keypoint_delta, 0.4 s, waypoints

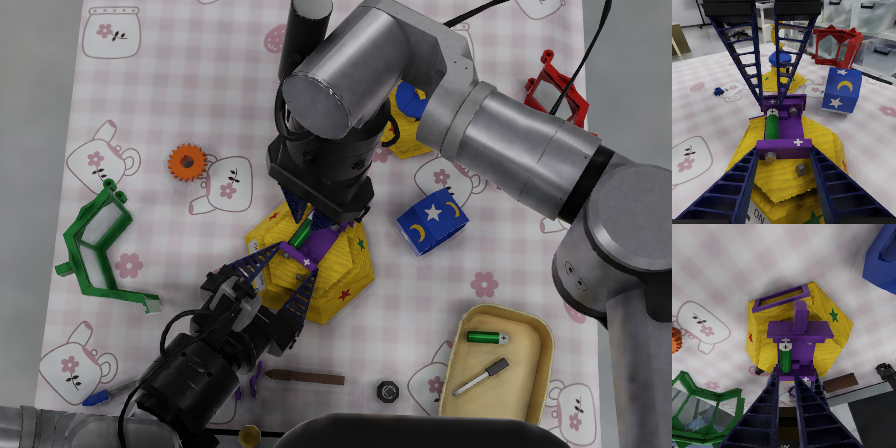R -34 866 192, -15 97 -21, 82 1 -57, 17. L -49 904 151, 58 28 76, 79 0 -61, 52. Camera 968, 0 98 21, 100 0 0

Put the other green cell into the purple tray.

R501499498504499495498499502 L500500500468500524532500475
